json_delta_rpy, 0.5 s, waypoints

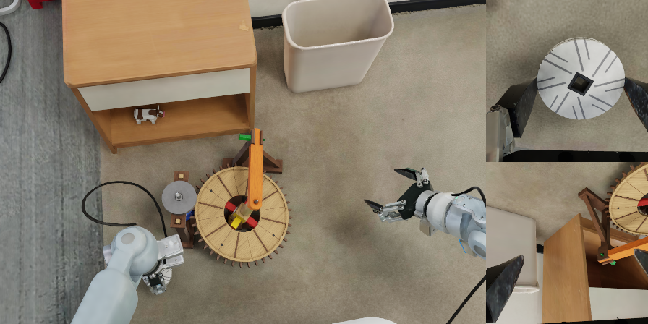R 392 -294 297, 59 40 -70, -56 83 0, 99. L 332 241 44, -1 0 -100, -99 -16 1, 74. Camera 97 64 1443, 33 -6 -94, -18 -98 0

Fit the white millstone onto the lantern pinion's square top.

{"right": {"position": {"x": -0.3, "y": 0.4, "z": 0.0}, "rotation": {"roll": -0.4, "pitch": 0.3, "yaw": 0.1}, "grip": 0.99}, "left": {"position": {"x": 3.3, "y": -2.7, "z": 33.9}, "rotation": {"roll": -0.2, "pitch": -0.4, "yaw": -0.3}, "grip": 0.32}}
